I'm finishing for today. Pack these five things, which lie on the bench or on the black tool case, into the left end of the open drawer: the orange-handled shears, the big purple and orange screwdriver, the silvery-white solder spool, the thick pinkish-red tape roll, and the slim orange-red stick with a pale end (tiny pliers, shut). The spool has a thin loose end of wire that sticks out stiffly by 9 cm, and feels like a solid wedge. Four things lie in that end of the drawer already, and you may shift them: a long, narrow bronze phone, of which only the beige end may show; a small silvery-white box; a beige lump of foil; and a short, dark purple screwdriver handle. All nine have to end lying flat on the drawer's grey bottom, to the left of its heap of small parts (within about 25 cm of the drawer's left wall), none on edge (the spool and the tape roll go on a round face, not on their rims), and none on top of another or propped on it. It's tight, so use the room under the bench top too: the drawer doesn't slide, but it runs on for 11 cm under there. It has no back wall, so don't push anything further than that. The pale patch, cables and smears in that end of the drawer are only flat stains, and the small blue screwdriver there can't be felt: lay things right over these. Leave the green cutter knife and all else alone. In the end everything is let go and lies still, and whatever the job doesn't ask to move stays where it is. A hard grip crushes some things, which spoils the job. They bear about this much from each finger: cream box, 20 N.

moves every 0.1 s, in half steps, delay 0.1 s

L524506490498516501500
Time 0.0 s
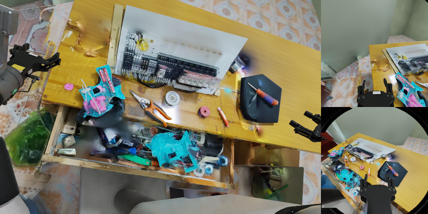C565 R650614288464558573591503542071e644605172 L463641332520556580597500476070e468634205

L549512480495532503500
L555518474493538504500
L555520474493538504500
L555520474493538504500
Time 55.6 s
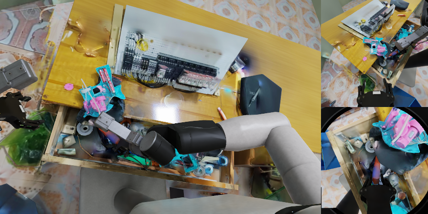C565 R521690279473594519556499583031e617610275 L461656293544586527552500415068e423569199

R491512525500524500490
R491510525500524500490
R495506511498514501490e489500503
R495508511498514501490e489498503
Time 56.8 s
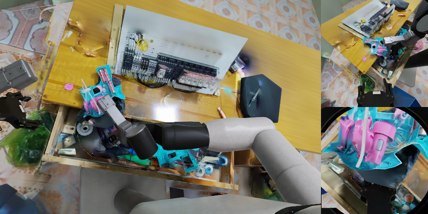C565 R518696288481595526581500558031e609615273 L461656293544586527552500415068e423569199

R500510508501510498490
R499510504501508498490
R497508503498506499490
R499506504498506499490
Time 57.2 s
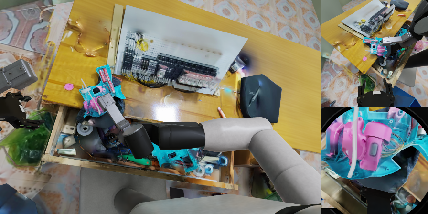C565 R518698290484595527585500553031e606615273 L461656293544586527552500415068e423569199

R499504504e493492509
R498506499500504500490e493490509
R499506504
R499506502
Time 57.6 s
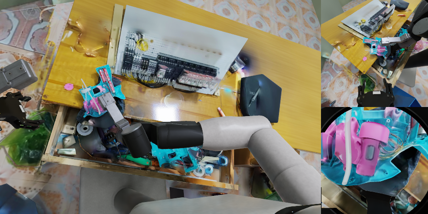C565 R518699290484595527586500550031e605614274 L461656293544586527552500415068e423569199

R499506502
R500508500500502500490
R500508500
R501508498e496494505
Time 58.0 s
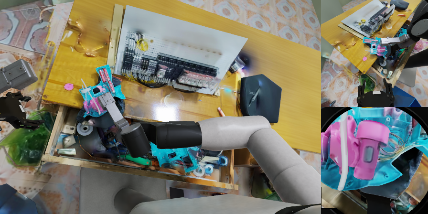C565 R518700291485595527587500550031e605614274 L461656293544586527552500415068e423569199

R500508500500502500490e496492507
R501506504
R499506502
R499506502
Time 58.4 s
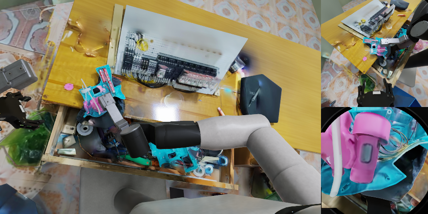C565 R518701291485595527587500549031e604614274 L461656293544586527552500415068e423569199

R500506500500502500490
hold
hold
hold
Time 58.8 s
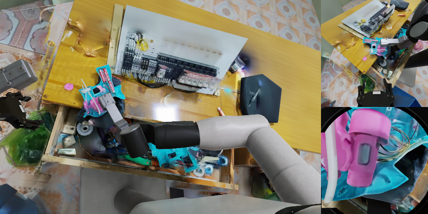C565 R517702291485595527588500548031e604614274 L461656293544586527552500415068e423569199

hold
R500500500500500500514
R500500500500500500506
hold
hold
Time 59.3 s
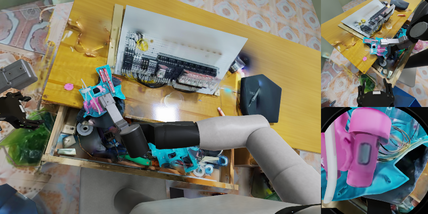C565 R517702291485595527588500548038e604614274 L461656293544586527552500415068e423569199

hold
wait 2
R501488496
R502478492500498500500
R503472490
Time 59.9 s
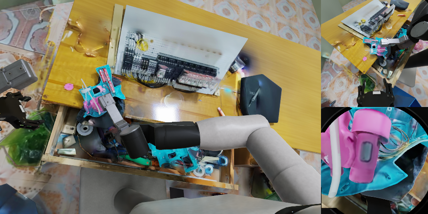C565 R518701290485595527588500548037e604614274 L461656293544586527552500415068e423569199

R504470493498498499500
R504470493498496499500
R504470495e505474520
R503478497e500472521
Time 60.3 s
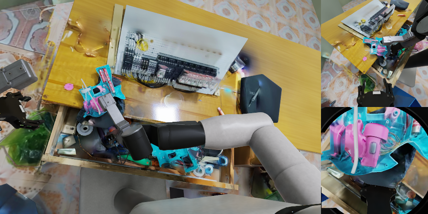C565 R518695288485595526587500550037e605612276 L461656293544586527552500415068e423569199

R504478499502496501500
R506474493500494500500
R509474490
R507472491500494500500e503468519
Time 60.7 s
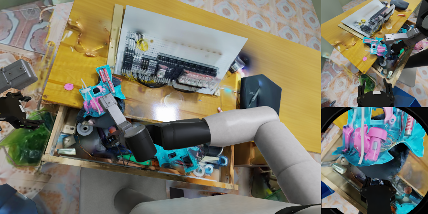C565 R519690286484595526585500552037e606607279 L461656293544586527552500415068e423569199

R505472489500494500500e502462523
R507470496501494498500
R508472492501494498500
R507478496
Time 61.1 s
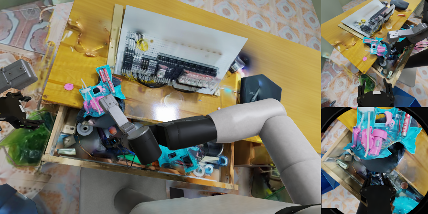C565 R520685284484596524583500555037e607602282 L461656293544586527552500415068e423569199

R508480492498496499500e503462519
R513478491498494499500e504452522
R515472498502492499500
R517474492500492500500
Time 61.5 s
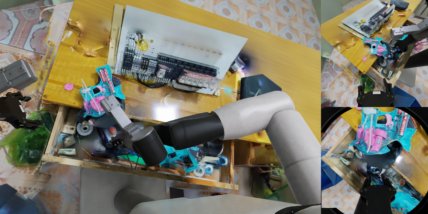C565 R522681282483596523581500558037e608597285 L461656293544586527552500415068e423569199

R517476490498492499500
R515476490498494499500e509462513
R515476490500494500500e504456516
R513480497
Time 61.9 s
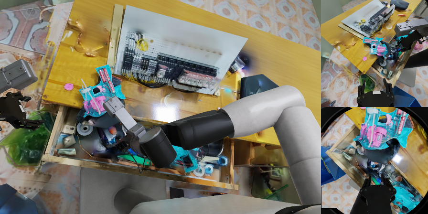C565 R525677279482596521578501562037e610592286 L461656293544586527552500415068e423569199

R508490500
R504498501
hold
hold
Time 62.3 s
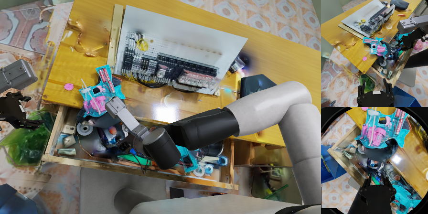C565 R526675279482596521577500563037e611589287 L461656293544586527552500415068e423569199

R501498498498500501500e504502499
R495494496492502508500e521512493
R488490492485504517500e544528483
R488484497481508524500e566542470
R497478503477512529500e584550457
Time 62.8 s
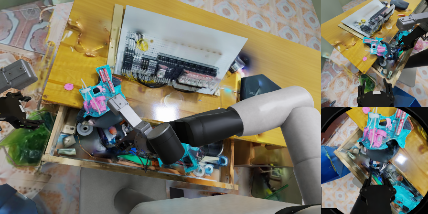C565 R524673278474595515578511562037e617592285 L461656293544586527552500415068e423569199

R514476518477516531500e599550440
R537476531479518530500e608546424
R565480543484518527500e614536411
R593486546488518522500e615520399
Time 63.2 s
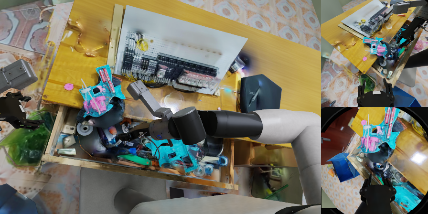C565 R527667283455589505578536551037e636601273 L461656293544586527552500415068e423569199

R621494544492518514500e611502391
R640498534496516507500e601484389
R652500521498512499500e589466394
R653500509498508491500e576452405
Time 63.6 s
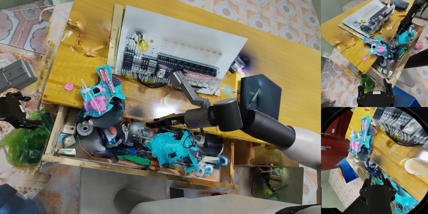C565 R550665291447584507578546542037e657600252 L461656293544586527552500415068e423569199

R646500499497504487500e560444417
R627498489498502485500e548442432
R606496484500500485500e535446447
R577494484499496489500e523456463
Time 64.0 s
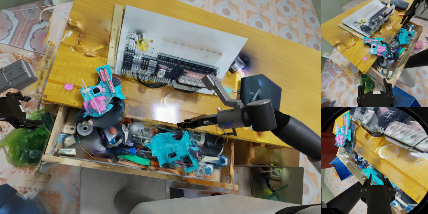C565 R577664291454588507583540540037e669591237 L461656293544586527552500415068e423569199

R547498488498498491500e512472480
R520500495e504488493
R503498497
hold
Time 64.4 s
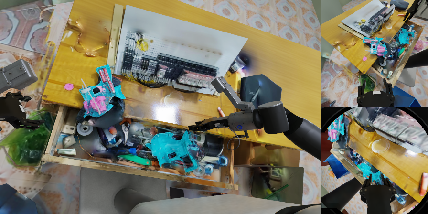C565 R586664289458591506584536541037e672585233 L461656293544586527552500415068e423569199

hold
hold
R528502504501500496500e505486491
R595508518507502481500e516454473
R671508528512504464500e521416460
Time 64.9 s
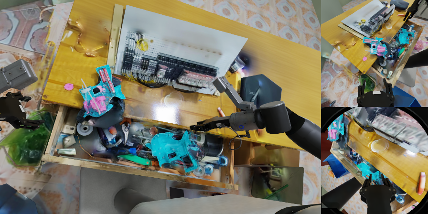C565 R590663290460592508585533542037e672582231 L461656293544586527552500415068e423569199

R704496527511500451500e517392461
R688482518509496451500e507394475
R622474517507494469500e499422487
R554492500500496485500e498462499
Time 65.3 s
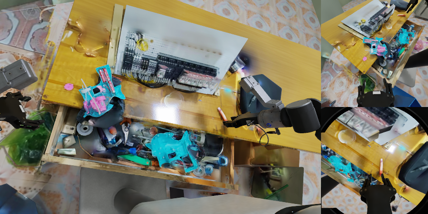C565 R625661296488598516589503545037e675566225 L461656293544586527552500415068e423569199

R515506492
R503504497
hold
hold
